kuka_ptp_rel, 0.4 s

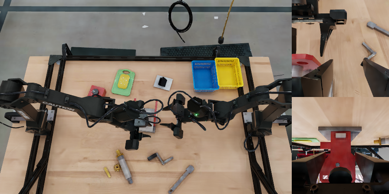R joints -5 94 27 37 2 2, 38 -62 74, 10 86 -50, -99 11 0, 62. L joints -4 97 67 -15 1 2, -44 1 151, -7 -70 -72, -99 11 -1, 37. Camera -297 2 1028, 41 1 -91, 1 -100 -1

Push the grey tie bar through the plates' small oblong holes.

R: PTP_REL {A1 0.77, A2 -0.21, A3 -0.10, A4 -0.66, A5 -0.45, A6 -0.78}
R: GRIP(62.9)
L: PTP_REL {A1 0.03, A2 -0.12, A3 -0.14, A4 0.11, A5 -0.02, A6 -0.15}
L: GRIP(38.2)
